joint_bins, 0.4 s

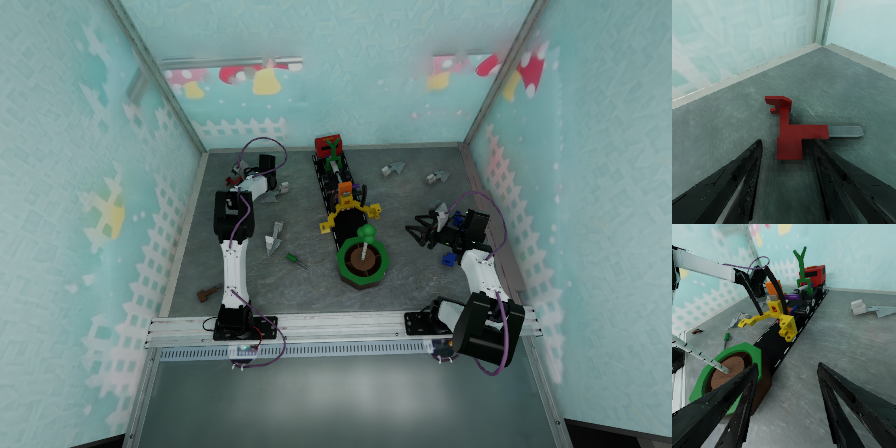R joints -18 63 30 -13 -63 -27, 280 -241 156, 59 74 -33, 70 -67 -25, 60. L joints -5 142 105 -22 -56 -47, 557 393 22, 36 79 -49, 88 -47 -11, 50. Camera -148 6 953, 48 0 -88, -2 -100 -1

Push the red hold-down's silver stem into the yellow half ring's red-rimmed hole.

128 128 128 128 128 128 162 128 128 127 129 128 129 23
